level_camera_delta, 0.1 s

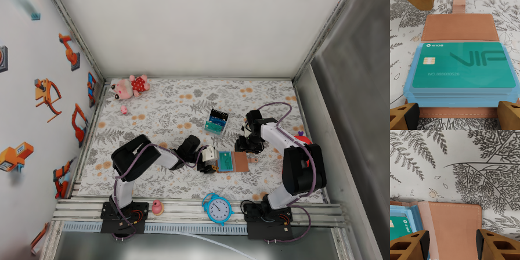R 217 902 385, -20 98 0, 98 20 -3, 41. L 86 933 346, 85 52 4, 5 0 -100, 66. Camera 946, -1 87 48, 100 1 0

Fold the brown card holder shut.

R498499499499501501499 L500500500500500500499
